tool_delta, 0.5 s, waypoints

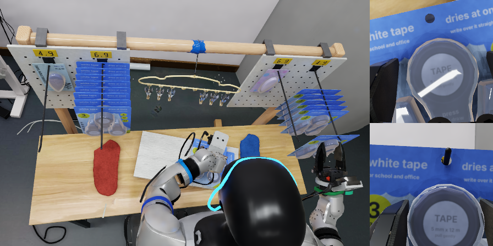R 523 606 246, -10 -51 86, 99 -4 9, 47. L 262 882 302, 18 85 50, 94 0 -34, 61. Camera 939, 17 89 42, 98 -19 0

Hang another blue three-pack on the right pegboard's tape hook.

R467499549500502500481 L514492476494502510502
